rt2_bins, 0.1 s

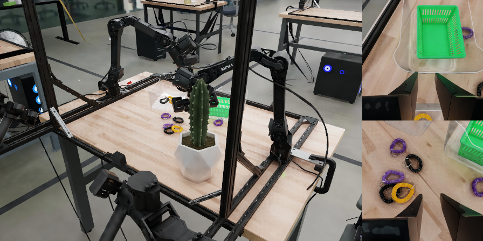R -29 -74 106, 35 45 -82, 79 -61 1, 24. L 180 68 137, 19 -53 -83, -93 -36 2, 21. Camera -941 -711 695, 69 53 -50, 61 -80 0

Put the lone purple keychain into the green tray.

0 128 137 125 128 128 128 179 124 136 127 128 128 127 184
